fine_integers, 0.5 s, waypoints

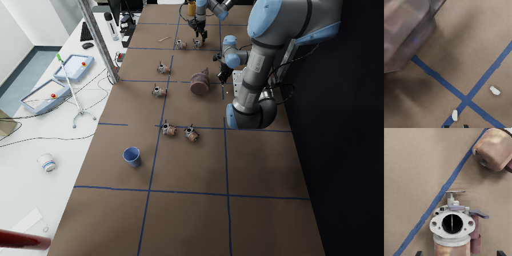R 373 -467 54, 0 0 -100, 59 -81 0, 88. L 198 31 49, 0 0 -100, -79 -61 0, 20. Camera 364 1093 1017, 3 -56 -83, -100 -4 -1
37252,-46655,5379,-29836,-9717,12,8831,19803,3061,4946,28142,-13872,-20,2017

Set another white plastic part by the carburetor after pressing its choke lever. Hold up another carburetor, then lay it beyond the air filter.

37244,-46632,1575,-29836,-9705,6,8859,19686,3157,1344,28166,-13875,-42,2055
